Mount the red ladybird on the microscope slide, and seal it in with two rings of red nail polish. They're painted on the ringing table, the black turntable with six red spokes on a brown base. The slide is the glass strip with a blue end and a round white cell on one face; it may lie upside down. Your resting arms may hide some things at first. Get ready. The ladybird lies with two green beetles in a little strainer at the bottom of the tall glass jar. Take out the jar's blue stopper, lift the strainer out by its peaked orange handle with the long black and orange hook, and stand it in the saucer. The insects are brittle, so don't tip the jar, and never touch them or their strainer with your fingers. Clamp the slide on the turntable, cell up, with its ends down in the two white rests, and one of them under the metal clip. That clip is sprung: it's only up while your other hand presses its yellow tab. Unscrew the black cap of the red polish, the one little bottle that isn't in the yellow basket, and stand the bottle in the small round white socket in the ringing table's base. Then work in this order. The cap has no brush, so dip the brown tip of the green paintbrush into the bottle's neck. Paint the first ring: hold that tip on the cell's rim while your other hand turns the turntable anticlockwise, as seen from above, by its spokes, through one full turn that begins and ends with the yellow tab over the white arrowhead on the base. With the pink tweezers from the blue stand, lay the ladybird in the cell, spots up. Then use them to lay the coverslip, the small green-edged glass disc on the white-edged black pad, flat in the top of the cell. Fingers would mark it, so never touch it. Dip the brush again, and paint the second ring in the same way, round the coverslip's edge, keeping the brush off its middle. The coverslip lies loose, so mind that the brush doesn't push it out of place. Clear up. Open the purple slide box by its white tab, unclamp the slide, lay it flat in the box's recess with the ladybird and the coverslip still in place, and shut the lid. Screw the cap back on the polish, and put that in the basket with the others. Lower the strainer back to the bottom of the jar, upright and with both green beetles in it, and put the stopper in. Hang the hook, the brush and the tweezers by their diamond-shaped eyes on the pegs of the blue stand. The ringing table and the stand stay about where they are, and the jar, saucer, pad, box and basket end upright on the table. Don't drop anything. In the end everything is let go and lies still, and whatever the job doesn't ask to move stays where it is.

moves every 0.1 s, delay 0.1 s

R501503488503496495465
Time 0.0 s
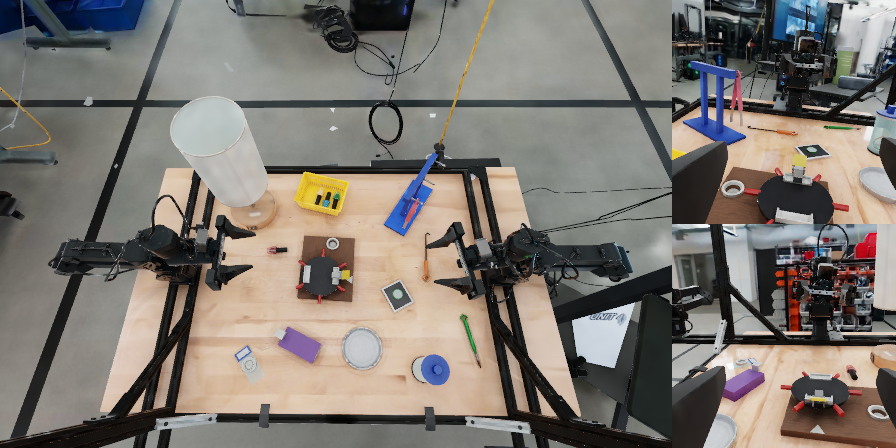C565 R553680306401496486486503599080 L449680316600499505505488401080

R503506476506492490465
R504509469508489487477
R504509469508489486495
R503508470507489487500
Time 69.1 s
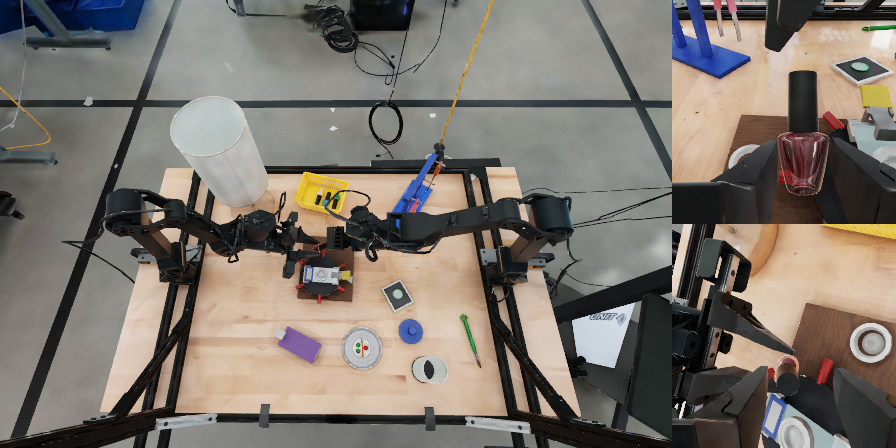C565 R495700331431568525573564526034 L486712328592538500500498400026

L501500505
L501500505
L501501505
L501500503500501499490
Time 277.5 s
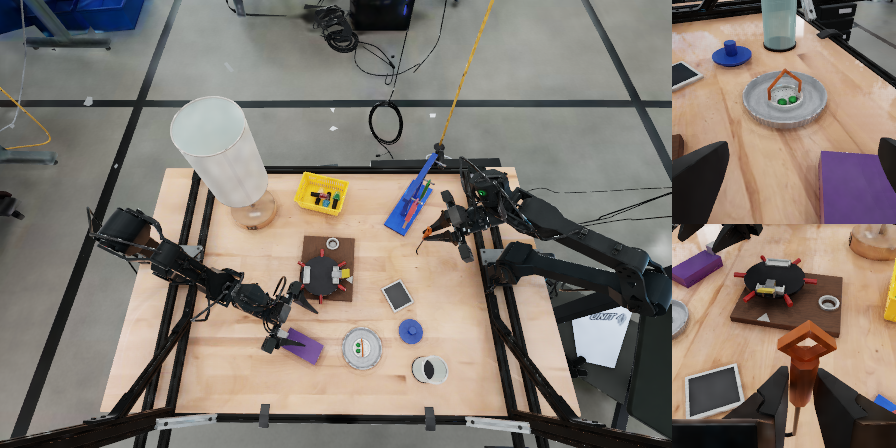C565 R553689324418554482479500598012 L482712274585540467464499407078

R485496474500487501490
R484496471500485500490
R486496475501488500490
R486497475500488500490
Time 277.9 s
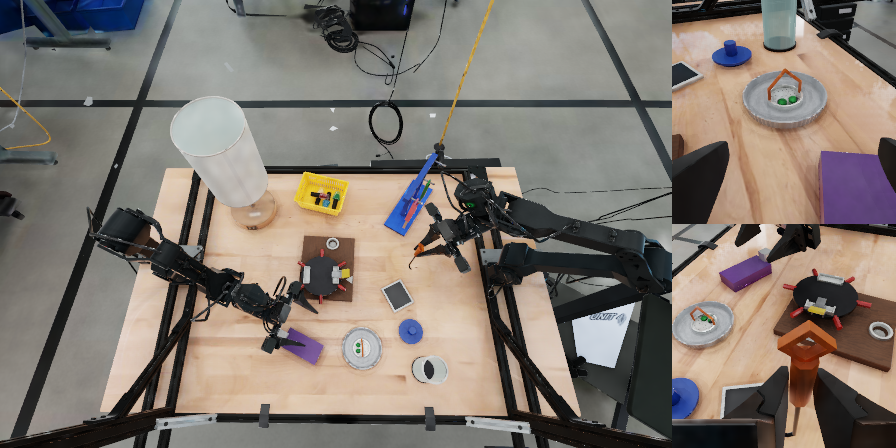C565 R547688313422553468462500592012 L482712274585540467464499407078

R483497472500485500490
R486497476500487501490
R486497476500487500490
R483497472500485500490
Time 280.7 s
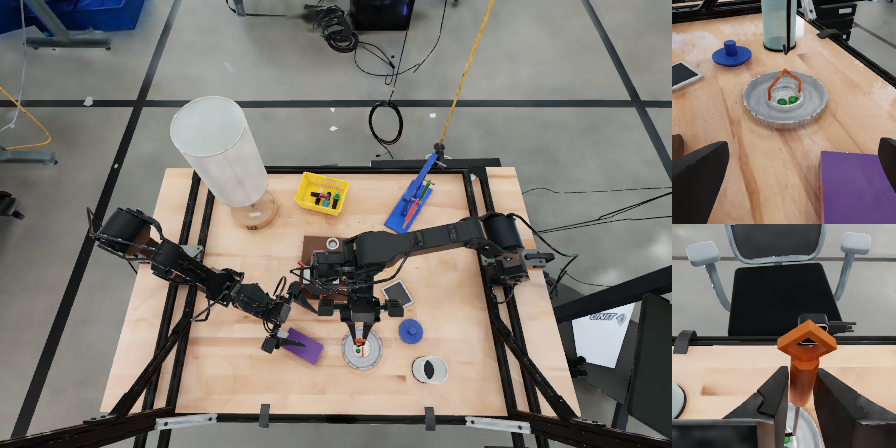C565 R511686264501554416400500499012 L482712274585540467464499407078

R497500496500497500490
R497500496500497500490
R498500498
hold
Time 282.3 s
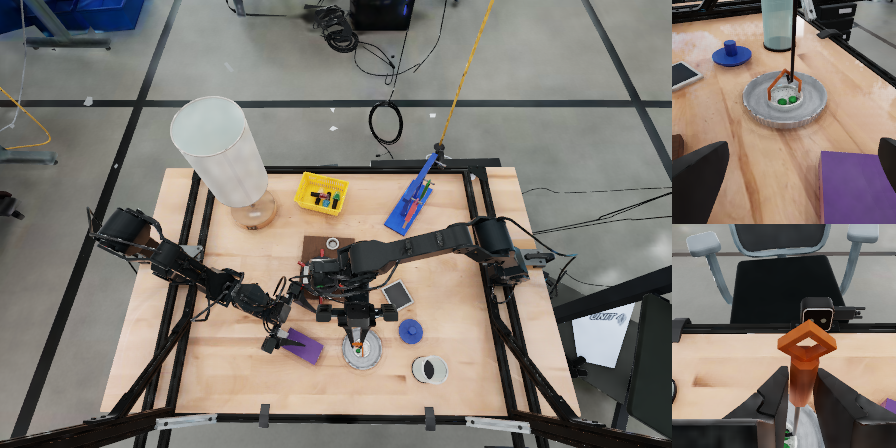C565 R511697263502554416400502499012 L482712274585540467464499407078

R512500500
R508493500
R503490500
R501486500
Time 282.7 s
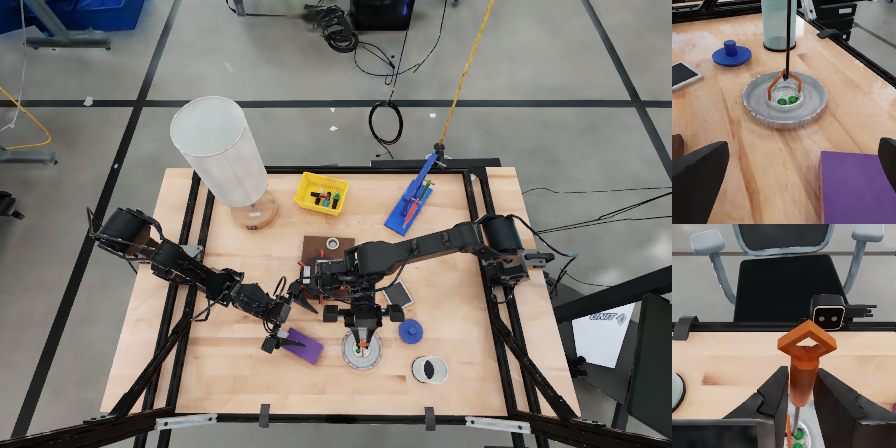C565 R514695263502554416400502499012 L482712274585540467464499407078

R500483500
R500477500
R500474500
R502473499
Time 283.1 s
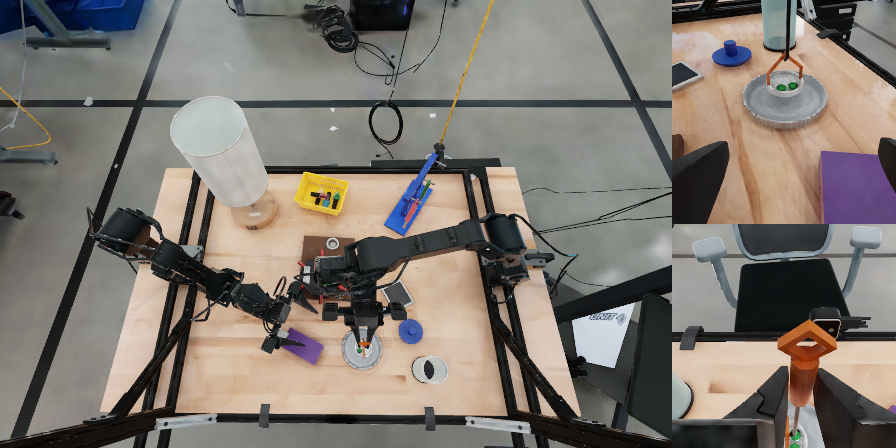C565 R514687263502554416400502499012 L482712274585540467464499407078

R504473498
R511474494500503500490
R517474490500505500490
R522476487500506500490
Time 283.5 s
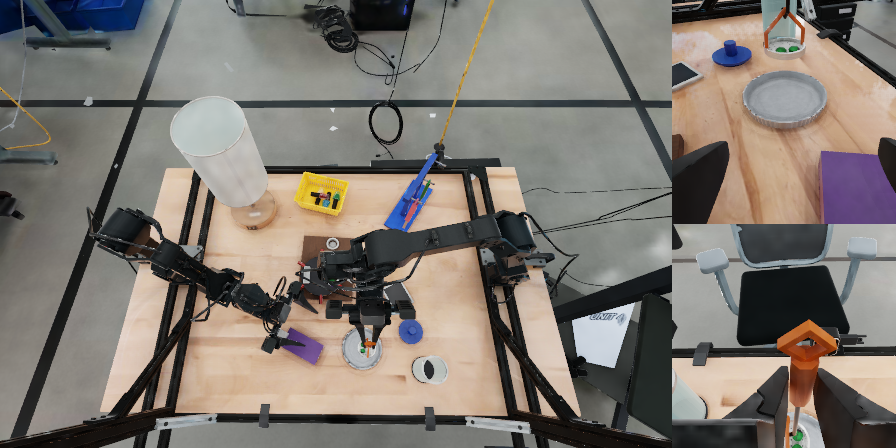C565 R518676261499554416400502503012 L482712274585540467464499407078

R524477486500506500490
R516486491500503500490
R518487492500504500490
R523485491500505500490
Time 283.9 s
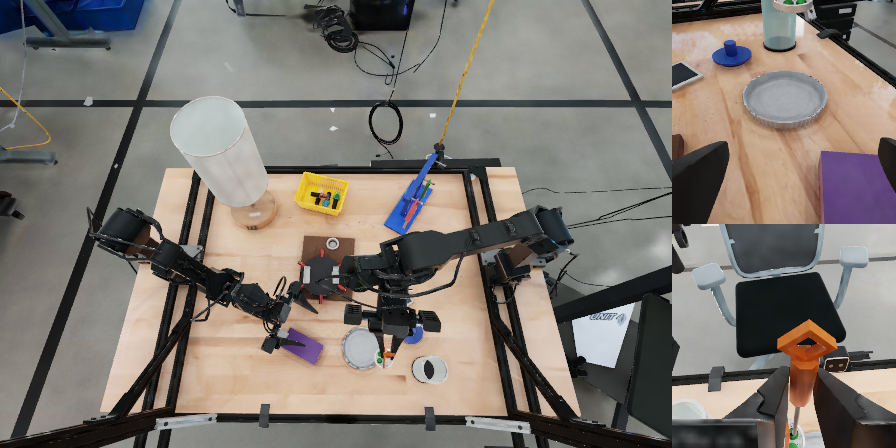C565 R526670257494555417400502508012 L482712274585540467464499407078

R518488491500504500490
R520490493500505500490 L513493497500500500460
R526490492500506500490 L525487493500500501460
R520491493499505500490 L519489494500500500460
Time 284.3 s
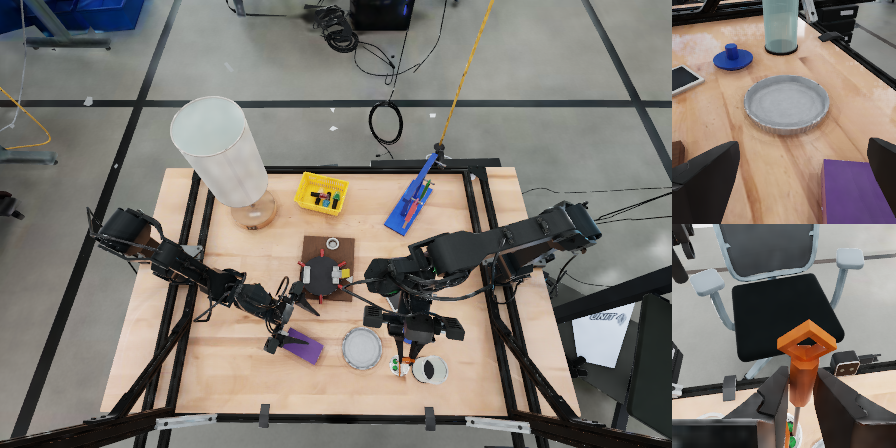C565 R535664253487554417401502516012 L487710273585540467465499407047

R521495496500505500490 L517490494500500500460
R529495495500507500490 L523488492500500500465
R522496495500505500490 L518490494500500500481
R521500497500505499490 L518490494
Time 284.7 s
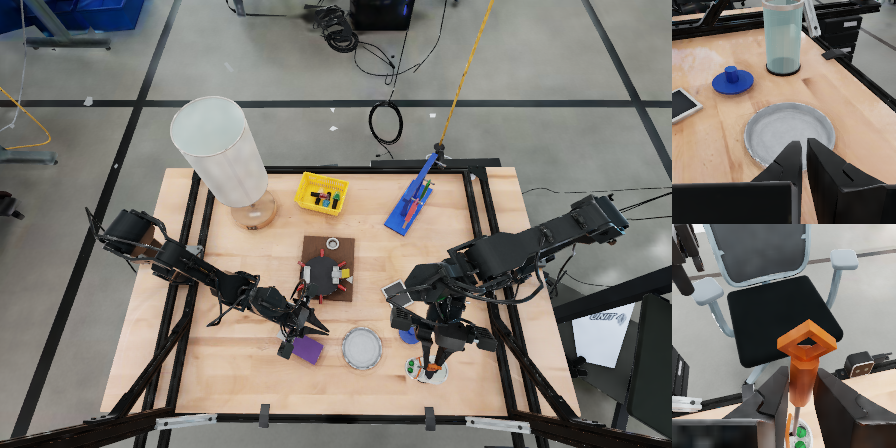C565 R544662250481554418403502524012 L494706270586540467465499407000

R526503499500506500490 L524486492
R520502498500505500490 L519489494
R511502499500503500490 L516491494
R509503500500502500490 L517491494
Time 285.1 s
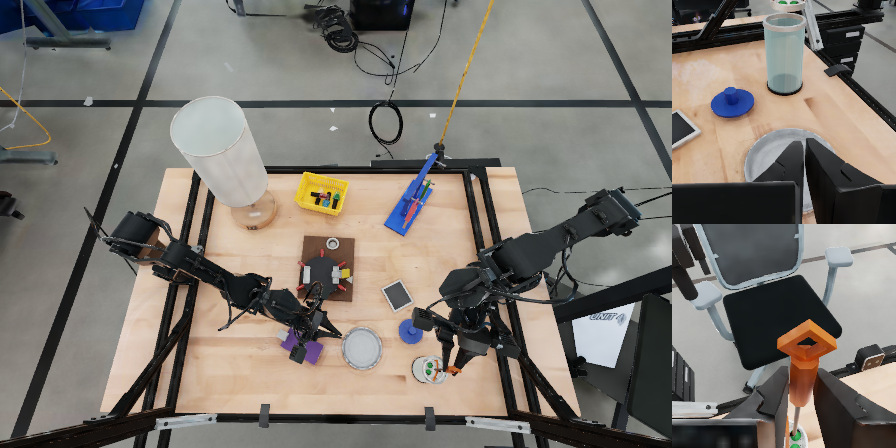C565 R551663250476554420404502529012 L502702268585541467465499406000

R509504500 L518489494
R506503500500502500490 L511494496
R502503500 L509495496
R501503500 L509496497
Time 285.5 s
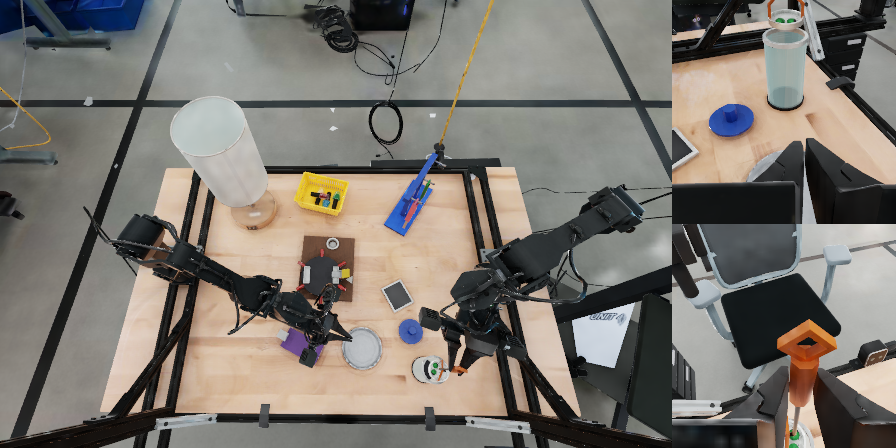C565 R554664250474554420405502532012 L508699266585541467465499406000

R500503500 L509495497
R501503500 L507496498
R500502500 L505497498
R500502500 L504497498500499500500
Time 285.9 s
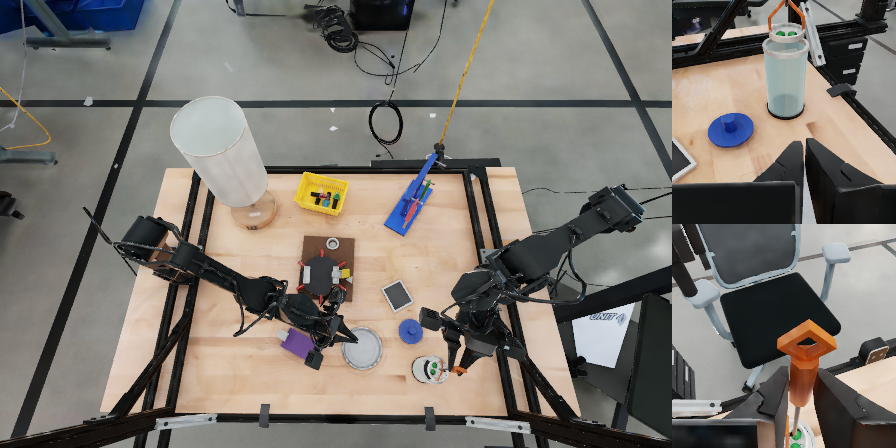C565 R554665250474554420405502532012 L511697265585541467465499406000

R500502500 L504498498
R500502500 L504498497
R500502500 L504498498
L503498499
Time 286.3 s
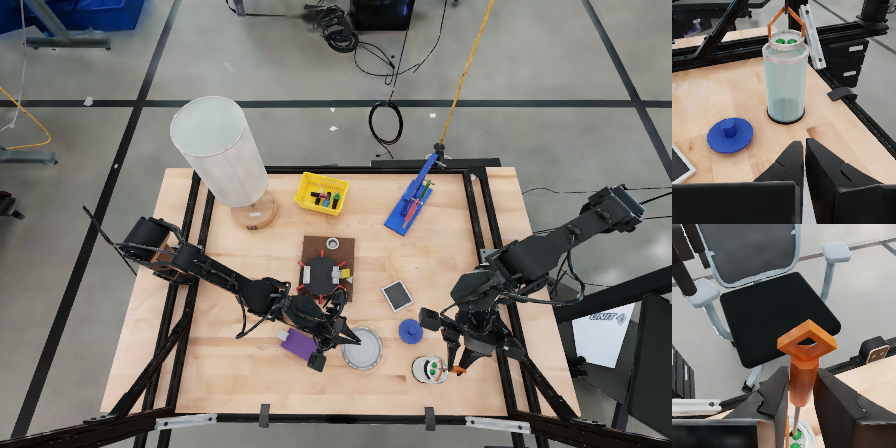C565 R554666250474554420405502532012 L512696264585541468465499406000

hold
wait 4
R499501500
R498501501
R498503501
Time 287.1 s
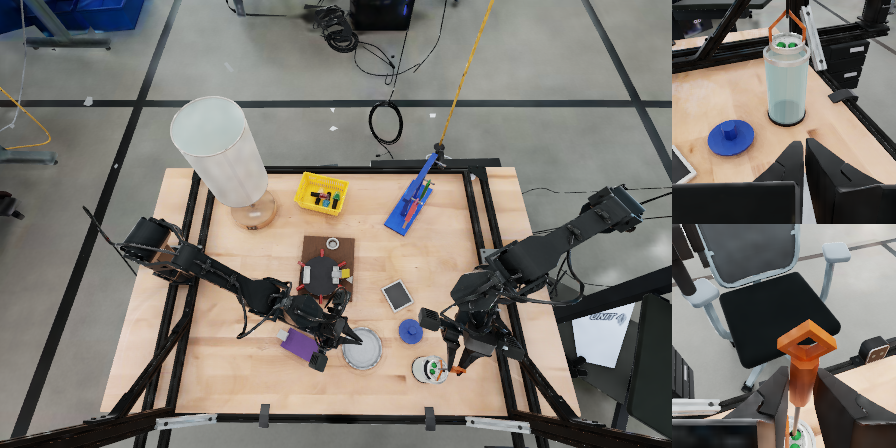C565 R554666250474554420405502532012 L512696264586541468465499406000

R499505500
R500507500
R500508500
R500509500
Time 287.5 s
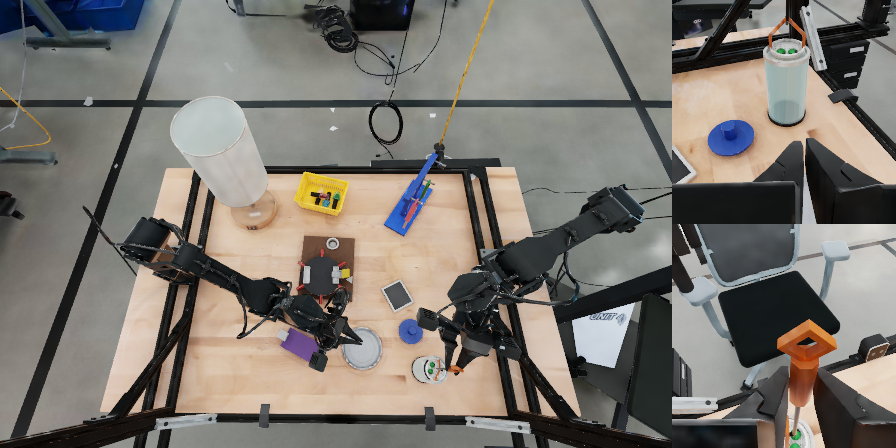C565 R554669250474555420405502532012 L512696264586541468465499406000

R500508500
R500512500
R500515500
R500521500
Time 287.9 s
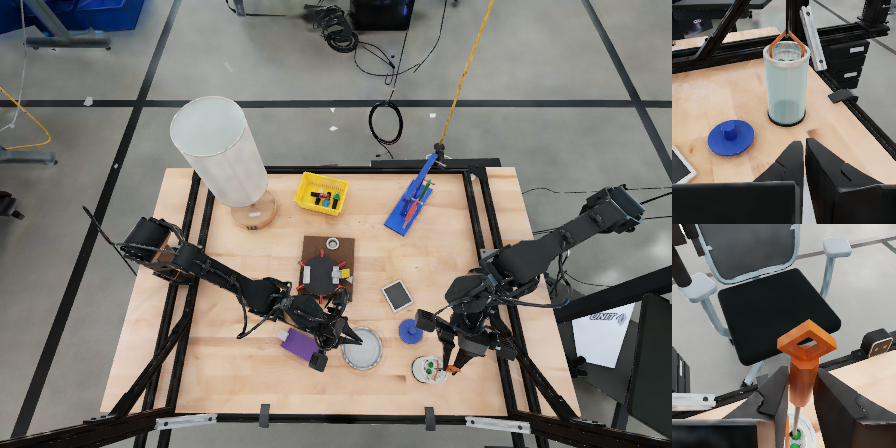C565 R554673250474554420405502532012 L512696264586541468465499406000

R500524500
R500526500
R499526500
R499527500
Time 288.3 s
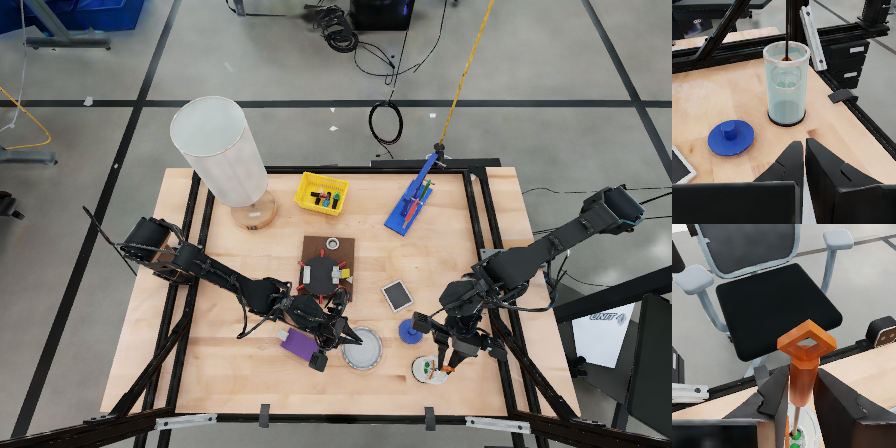C565 R554683250474554420405502532012 L512696264586541468465499406000

R500523500
R500515500
R499513500
R499513500
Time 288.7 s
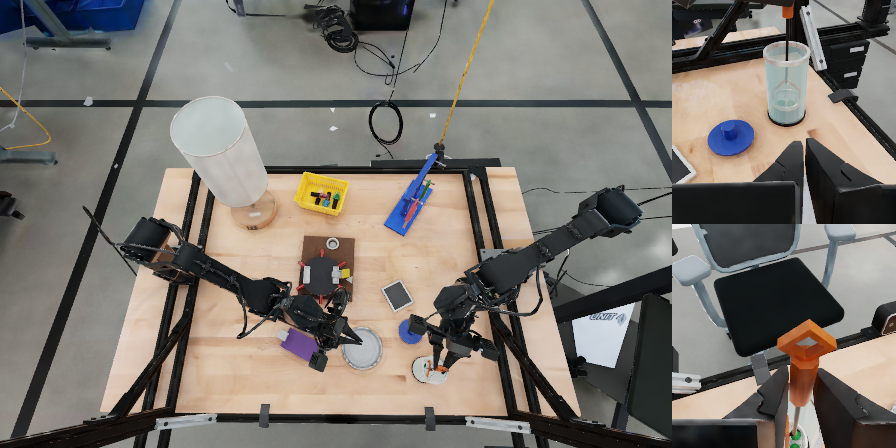C565 R554690250474554420405501532012 L512696264586541468465499406000

R500511500
R500508500
R500507500
R500508500
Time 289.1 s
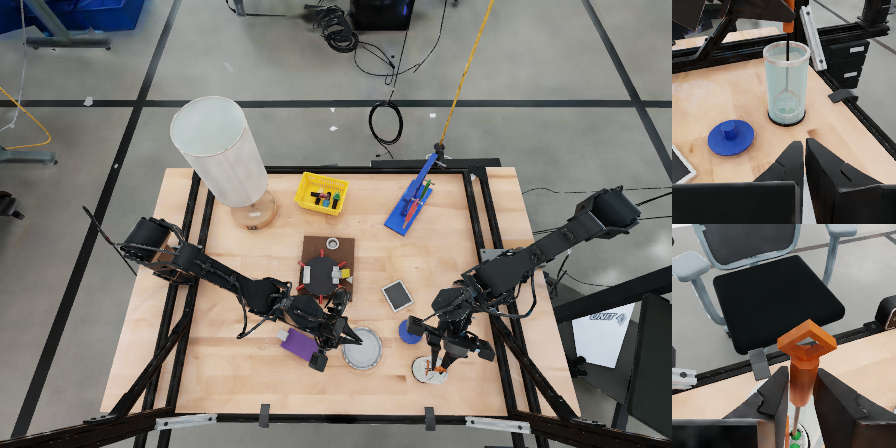C565 R554694250474554420405501532012 L512696264586541468465499406000

R500505500
R500504500
R499504501
R500506500
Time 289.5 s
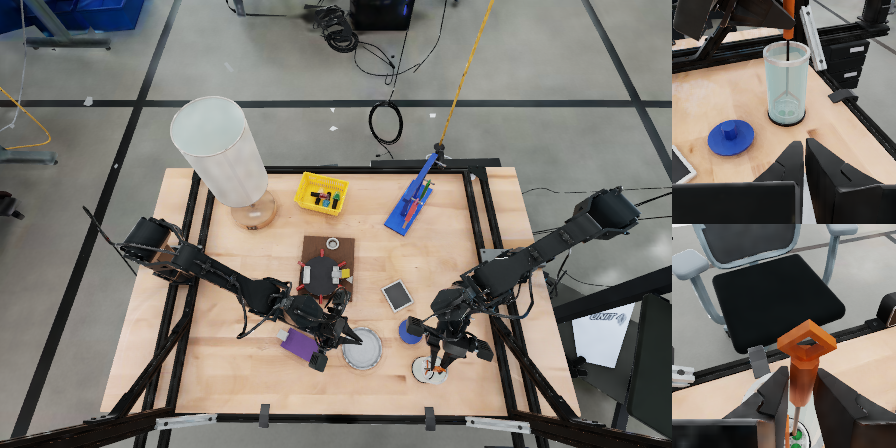C565 R554695250474554420405501532012 L512696264586541468465499406000

R500505500
R500504500
R500502500
hold
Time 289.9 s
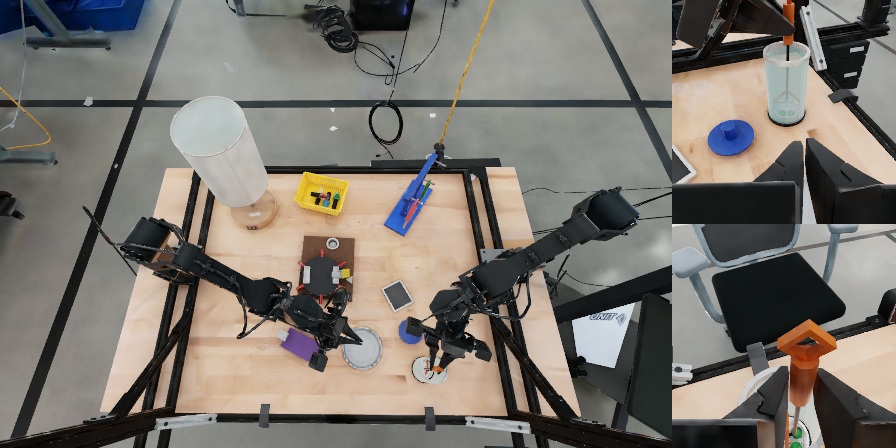C565 R554697250474554420405501532012 L512696264586541468465499406000

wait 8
R496500502
R492501504
R492496503
R493492501
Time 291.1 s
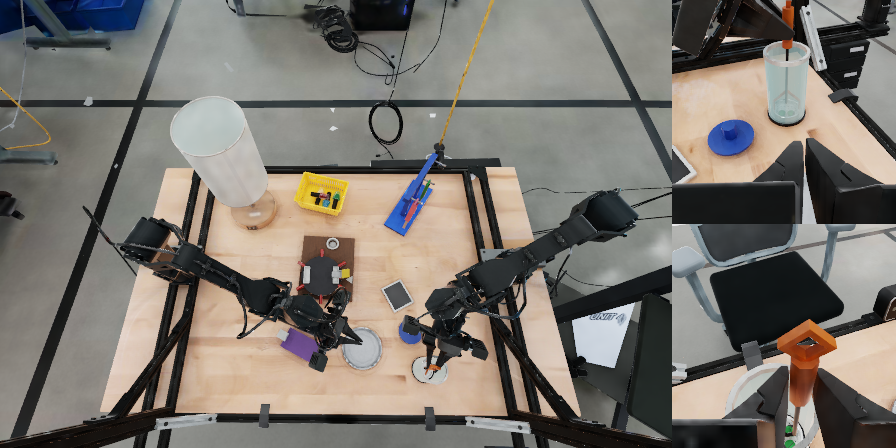C565 R551697251474554420405502532012 L512696264585541468465499406000

R496487501
R499483500
R501478500
R501475500
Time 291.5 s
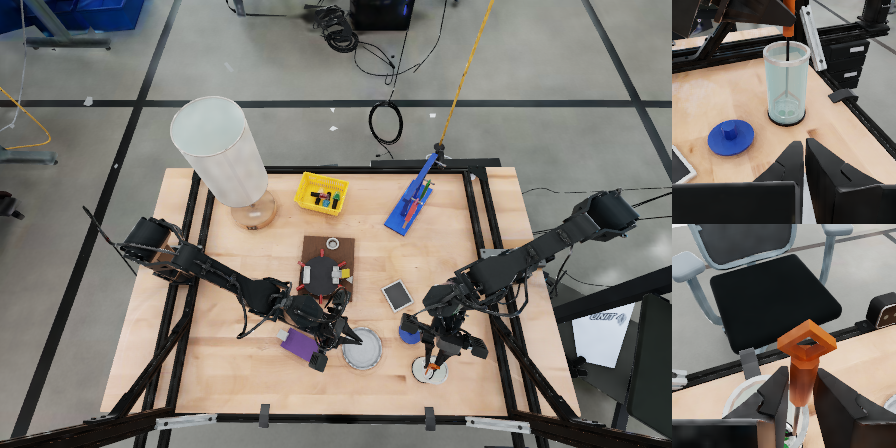C565 R550691251474554420405502532012 L512696264585541468465499406000

R500467500
R500462500
R501460503500501500490
R502462506500502500490
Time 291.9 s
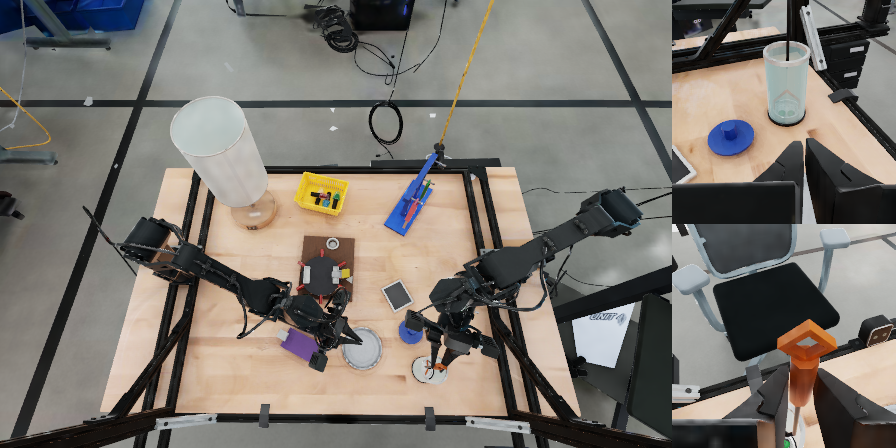C565 R550677251474555420405502533012 L512696264585541468465499406000

R504475519500508500490
R506488531500513500490
R506497530500512500490
R507498531500513500490
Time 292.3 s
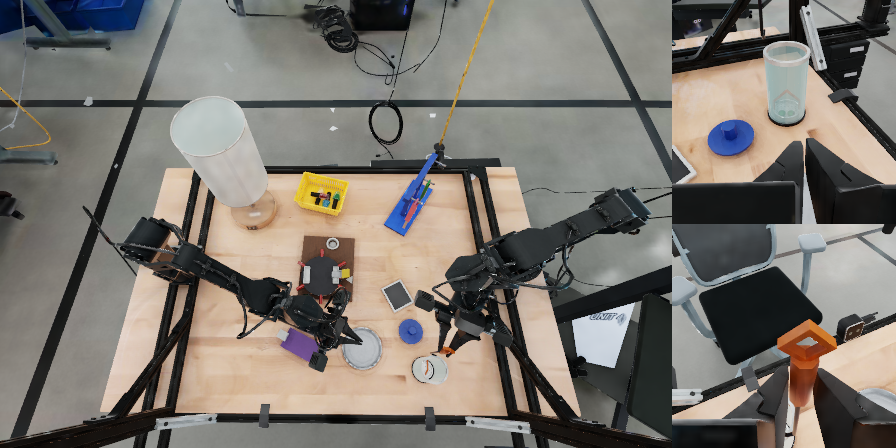C565 R552670261463555425411502545012 L512696264585541468465499406000

R508498533500514500490
R506499527500511500490
R505500526500510500490
R506500529500512500490
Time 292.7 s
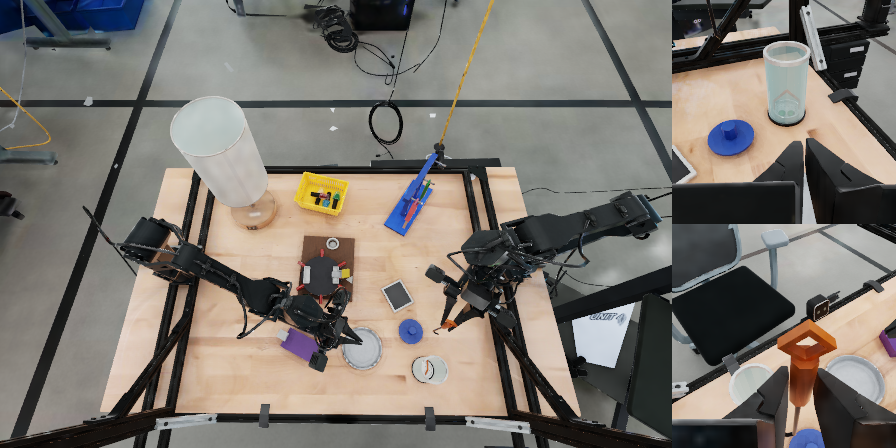C565 R555669272451554432419502559012 L512696264585541468465499406000

R507501534500514500490
R508502536500515500490
R507502530500512500490
R507502530500512500490
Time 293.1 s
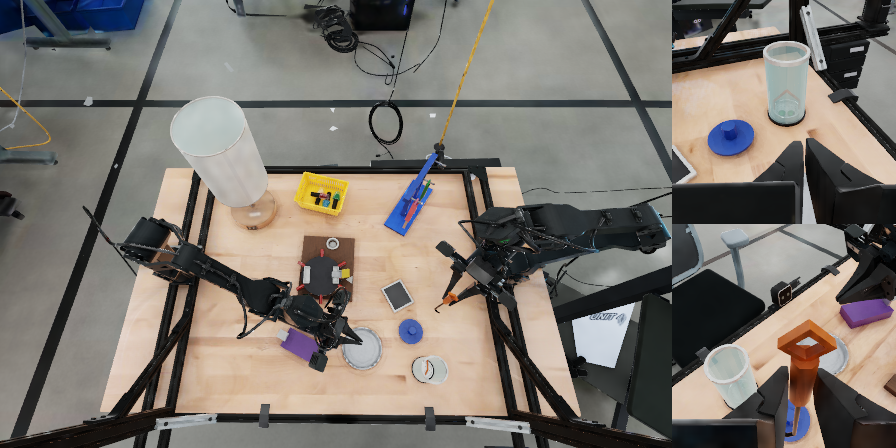C565 R557670286439555443433502574012 L512696264585541468465499406000

R508503533500513500490
R507503531500513500490
R507503530500512500490
R507504533500513500490
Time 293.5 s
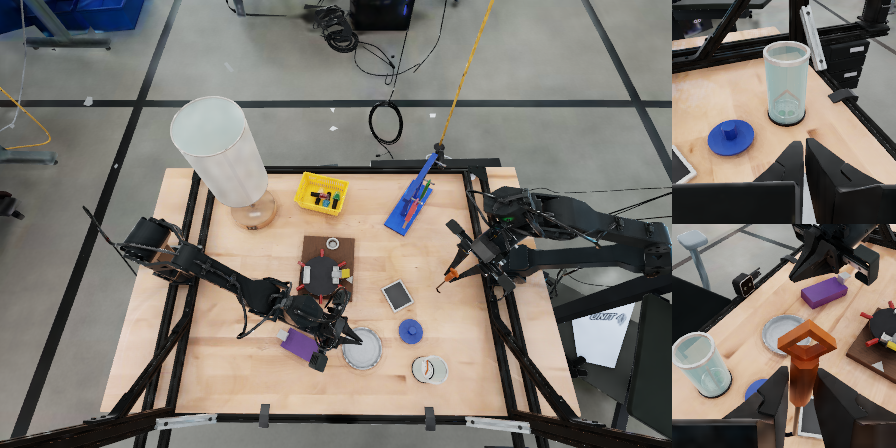C565 R560671298430555455447502585012 L512696264585541468465499406000

R506504531500512500490
R507505530500512500490
R508506533500513500490
R507506531499513500490
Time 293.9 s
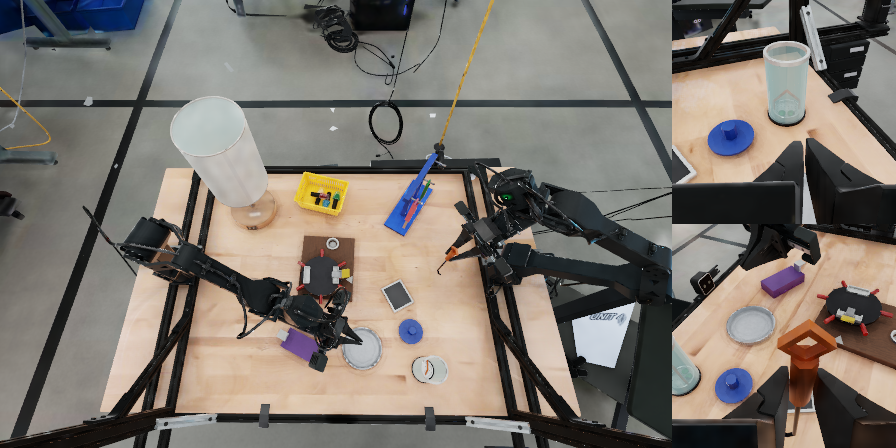C565 R563673311423555468463502593012 L512696264585541468465499406000

R507506530500513500490
R508507533500513500490
R507507531500512501490
R507508530500512501490
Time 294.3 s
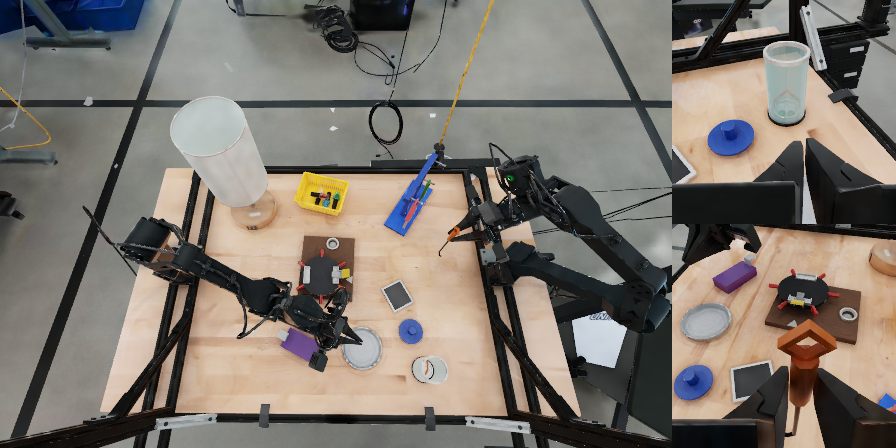C565 R566675323417554483480500598012 L512696264585541468465499406000

R508509533500514500490
R507508531501512500490
R507508530500512500490
R507510533500513500490
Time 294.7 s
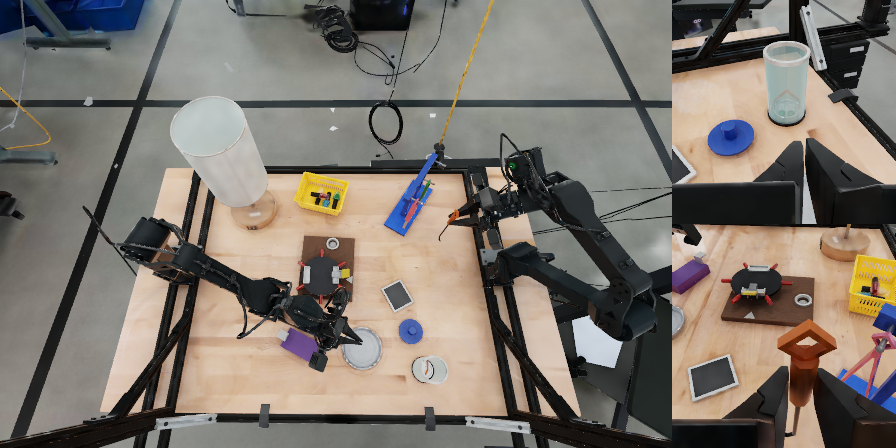C565 R568678336416554498498500600012 L512696264585541468465499406000

R507510531500513500490
R507511531500512500490
R508512533500513500490
R508511532501513500490
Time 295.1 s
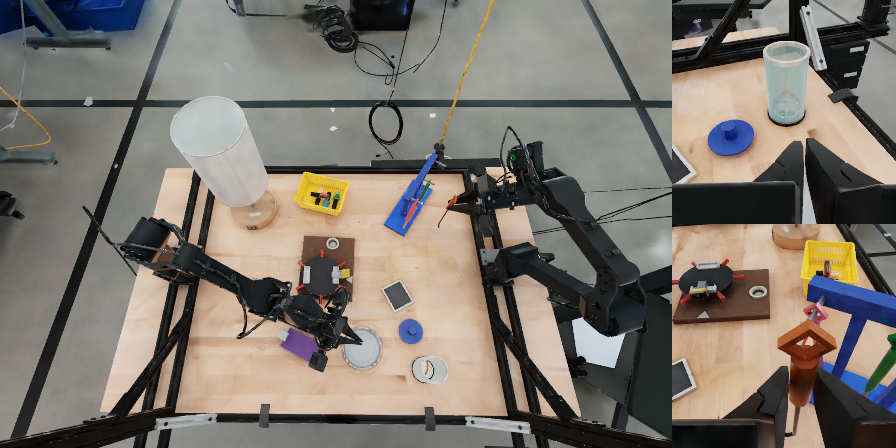C565 R572684351417555515518502598012 L512696264585541468465499406000

R507512531500513500490
R508513532500513501490
R508513532500513500490
R507514530500512500490
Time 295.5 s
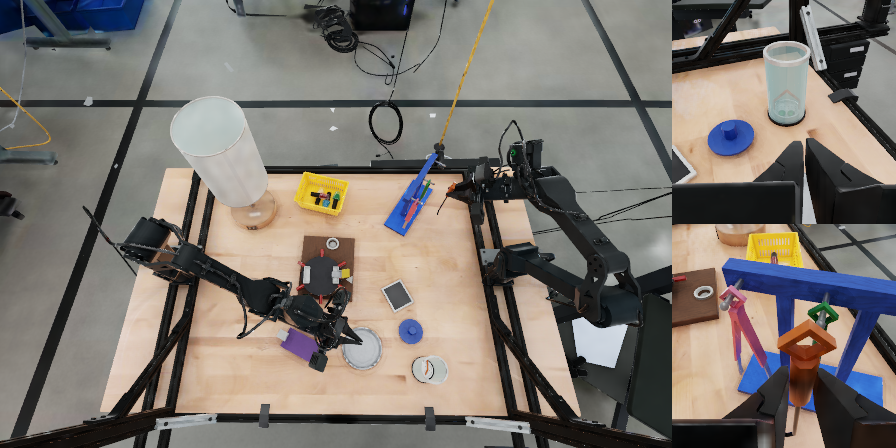C565 R574689362421554528534502594012 L512696264585541468465499406000

R506513528500511500490
R506512524500509500490
R505509519500508500490
R503506511500505500490
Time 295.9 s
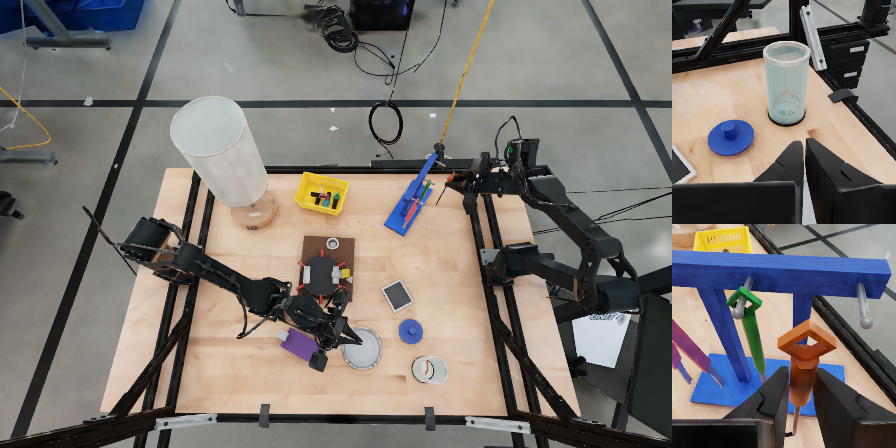C565 R576693371425554538546502589012 L512696264585541468465499406000

R502505509500504500490
R502505509500503500490
R502505509501503500490
R501503507500503500490
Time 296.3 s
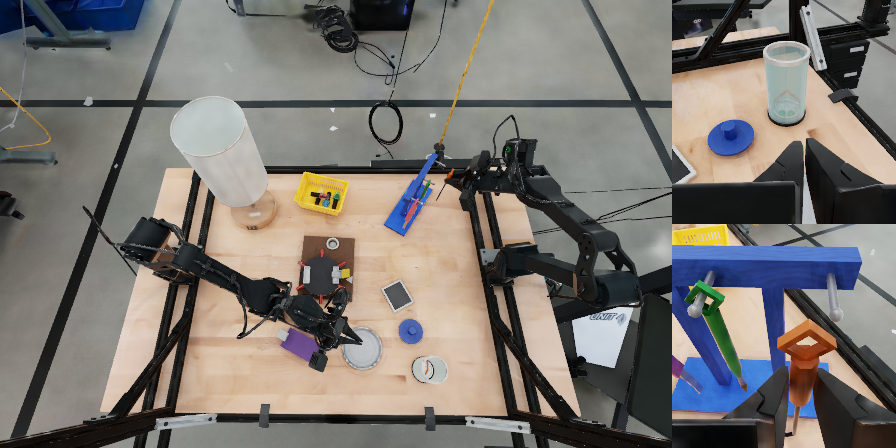C565 R577695375427554542551501586012 L512696264585541468465499406000

R501503506
R501503505500502500490
R502502505
R501502504500502500490
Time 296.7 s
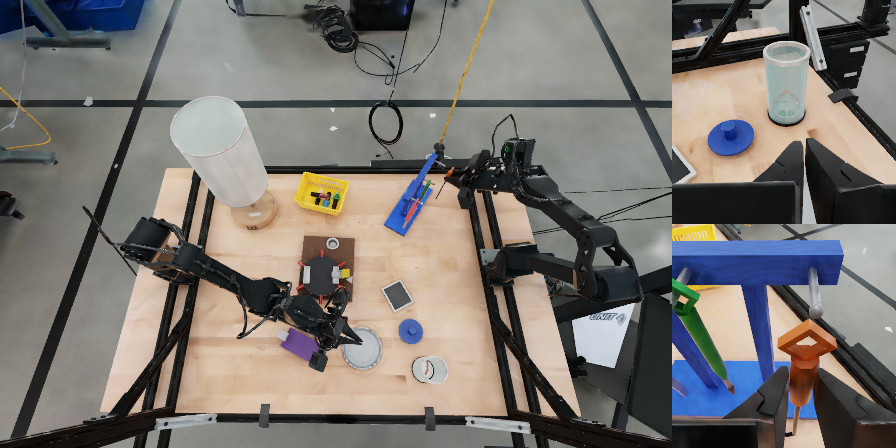C565 R577697377429554544553501585012 L512696264585541468465499406000

R501502504
R501502503
hold
hold
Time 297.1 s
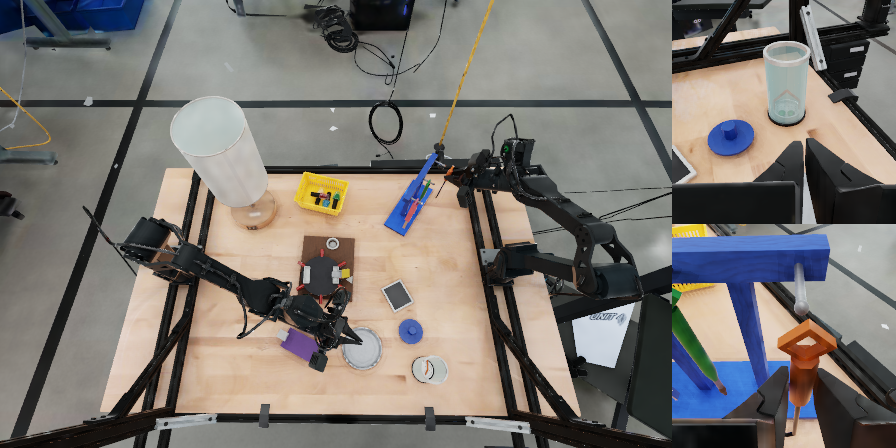C565 R578697378429555545555502584012 L512696264585541468465499406000

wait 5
R496500503501501500490
R492500505
R490500507501500500490
R491500506
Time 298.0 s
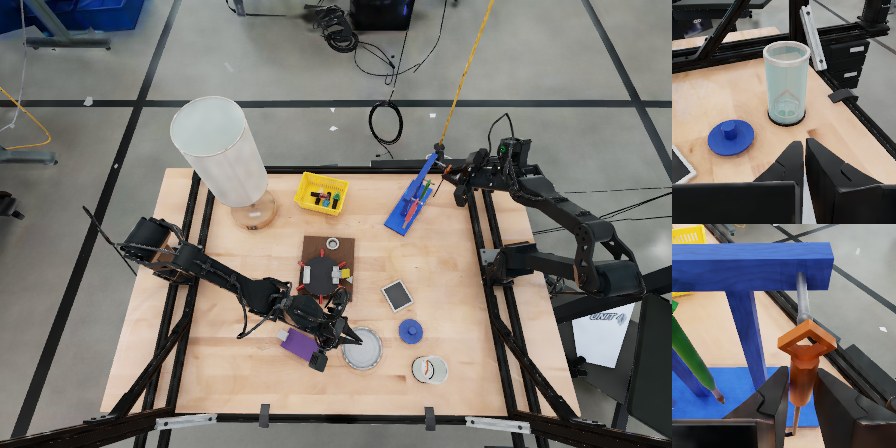C565 R575698380429554545555501584012 L512696264585541468465499406000

R494498504
R495499504
R495500504
R494499504
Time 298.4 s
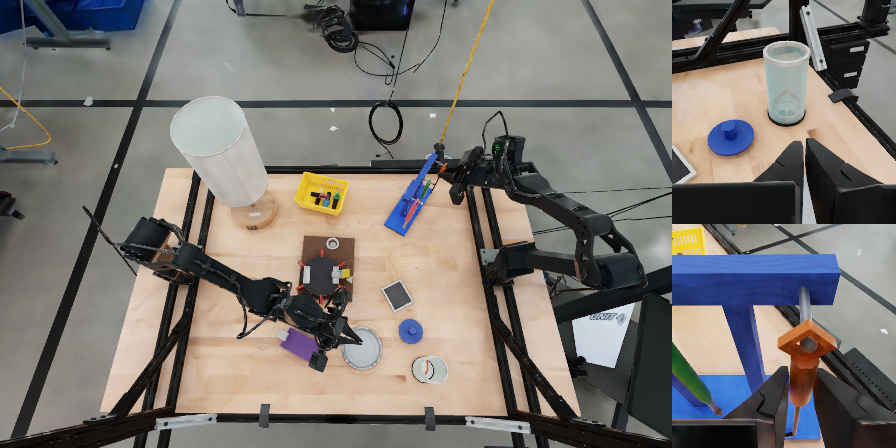C565 R573697381429554545554501584012 L512696264585541468465499406000

R496499503
R496500503
R496501503
R496502503
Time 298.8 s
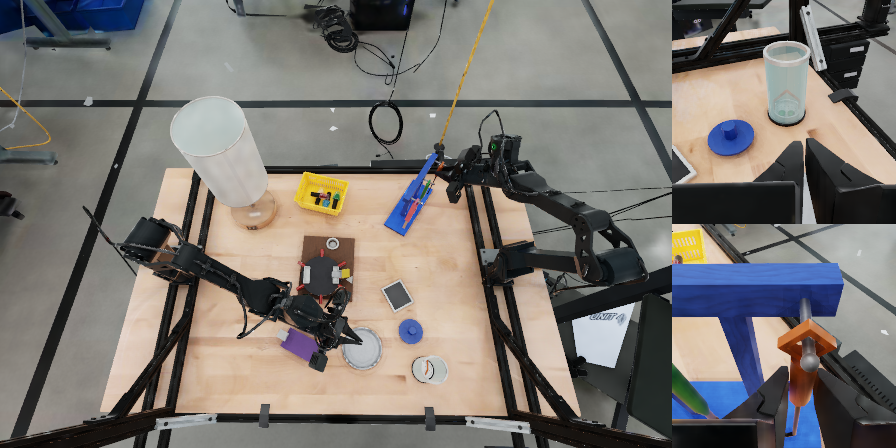C565 R571698382429554545554501584012 L512696264585541468465499406000

R498501502501501500521
R500500501501501500521
R500500500500500500518
hold
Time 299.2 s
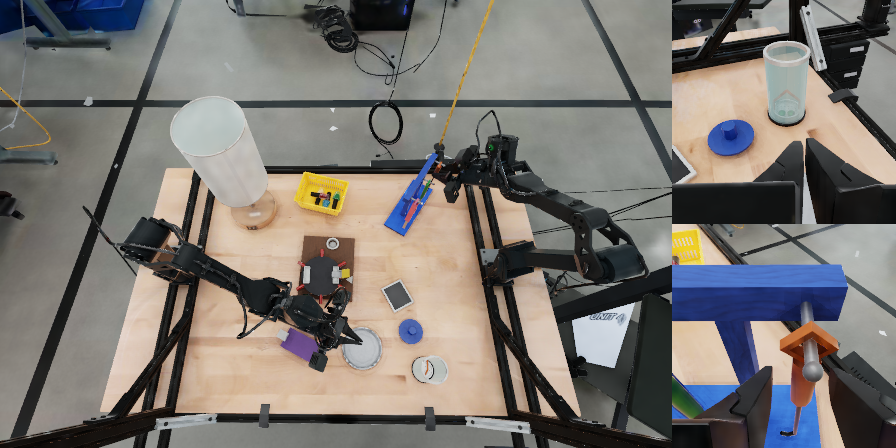C565 R571698383430554546555500583031 L512696264585541468465499406000

hold
hold
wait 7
R512500492
R524500484
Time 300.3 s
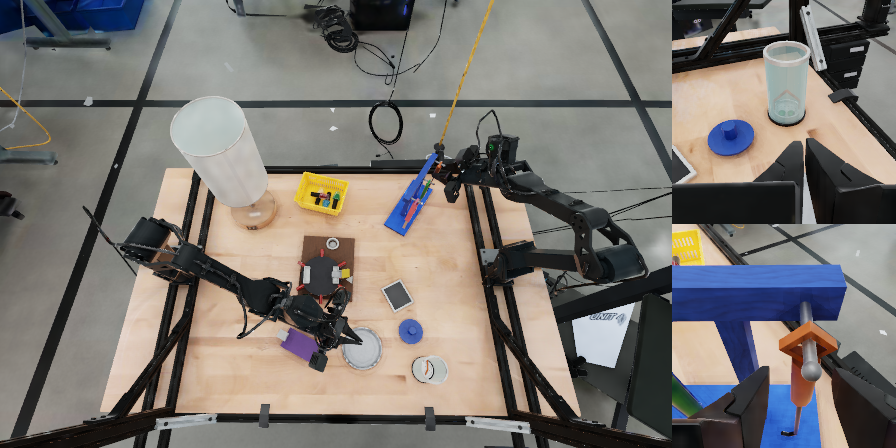C565 R572698382430554546555500583032 L512696264585541468465499406000

R519504473499496499513
R508506466497492498513
R502505472497493498508
R498505474498492498500
